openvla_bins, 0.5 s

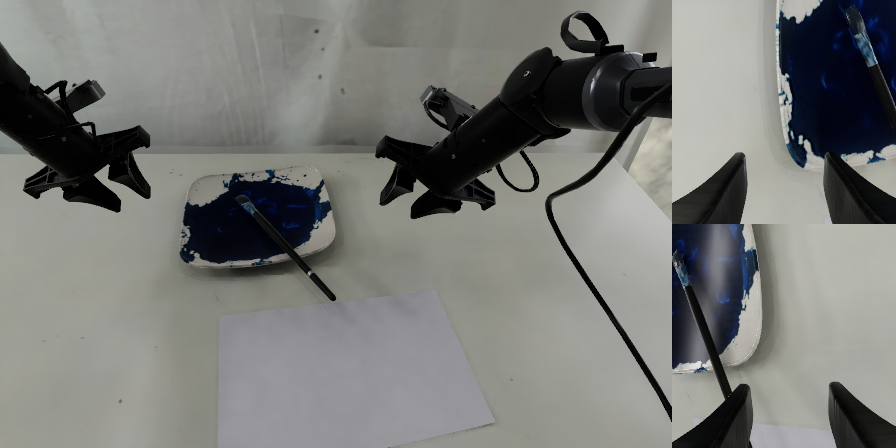R 88 -30 588, -48 41 77, 87 37 34, 41. L -275 -40 595, 33 49 80, 92 -37 -16, 40. Camera 481, -2 -76 -65

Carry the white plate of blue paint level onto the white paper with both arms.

94 128 188 128 105 139 101 134 120 191 132 140 119 101
